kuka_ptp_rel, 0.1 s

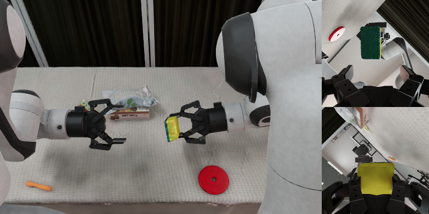R joints 28 24 -33 -143 84 87 -74, 386 -51 137, -7 98 -20, -70 -19 -69, 47. L joints -2 15 19 -151 -77 83 -12, 350 97 189, 4 -100 -1, 70 2 72, 85. Camera -112 -25 837, 63 2 -77, 3 -100 0

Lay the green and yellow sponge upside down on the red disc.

R: PTP_REL {A1 1.16, A2 -3.24, A3 -0.55, A4 -1.51, A5 -2.54, A6 5.12, A7 2.26}
R: GRIP(7.2)
L: PTP_REL {A1 0.09, A2 -0.03, A3 -0.12, A4 -0.01, A5 -0.08, A6 0.06, A7 -0.03}
L: GRIP(85.0)
